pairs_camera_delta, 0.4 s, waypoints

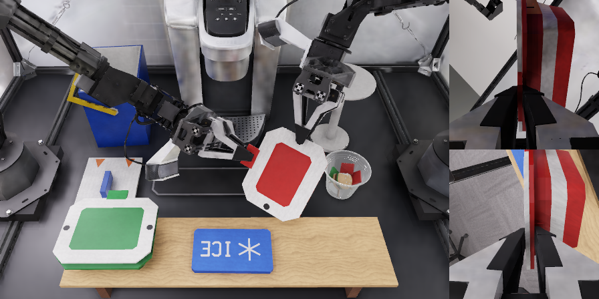R 120 -20 566, -35 90 25, 40 -10 91, 7. L 37 4 603, 83 47 -31, 40 -10 91, 3. Camera 668, -1 -68 -74

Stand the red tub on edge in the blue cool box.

R: position x=-1 y=+0 z=+0 rotation rx=-0.1 ry=-0.1 rz=+0.3 grip=+20 | L: position x=+0 y=+0 z=+0 rotation rx=+0.1 ry=+0.1 rz=-0.1 grip=-3
